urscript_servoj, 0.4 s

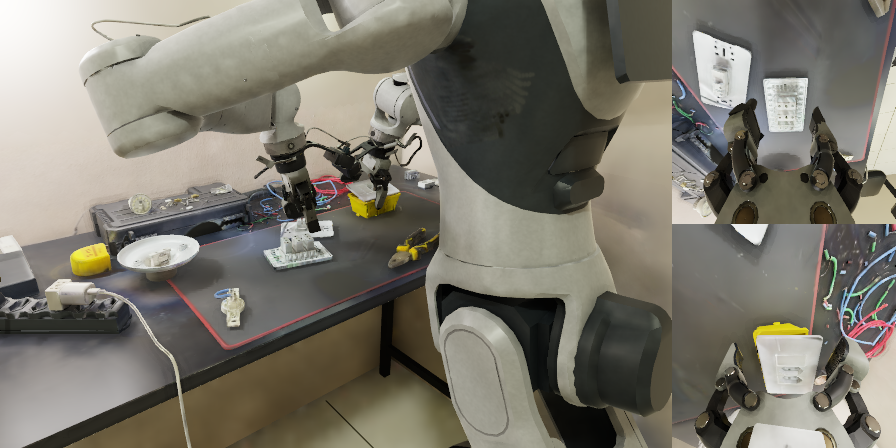R joints -28 -52 16 -103 -47 -26 70, 418 -85 44, 25 21 -94, 97 -1 25, 120. L joints 28 -37 -17 -116 29 -45 -69, 303 147 74, -6 -24 -97, -97 24 0, 67. Camera -419 628 420, 74 -56 -38, -61 -80 0
servoj([-0.4842, -0.9031, 0.2809, -1.7978, -0.8155, -0.4571, 1.2276]) # right
rq_move(1) # right
servoj([0.4853, -0.6440, -0.2910, -2.0271, 0.5103, -0.7771, -1.2100]) # left
rq_move(113) # left

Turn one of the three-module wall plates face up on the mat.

servoj([-0.3922, -0.8829, 0.2713, -1.8515, -0.7117, -0.4355, 1.2860]) # right
rq_move(2) # right
servoj([0.5267, -0.6651, -0.2723, -1.9869, 0.5988, -0.7832, -1.1523]) # left
rq_move(115) # left
